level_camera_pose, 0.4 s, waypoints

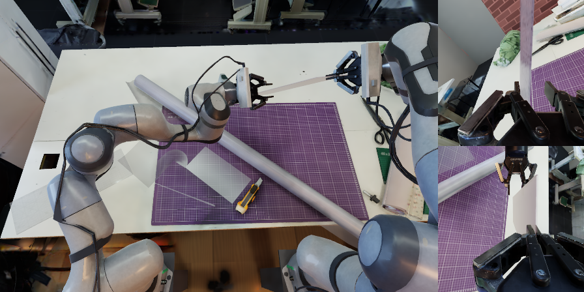R 362 617 561, -54 72 44, -12 -58 81, 4. L 202 778 637, 91 28 31, 11 55 -83, 44. Camera 1056, 0 89 45, 100 0 0
R590654390446572544488442581004 L550695409591528531511555417044

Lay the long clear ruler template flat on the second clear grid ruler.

R590654390445571544489442581000 L555696412591526532513555418044
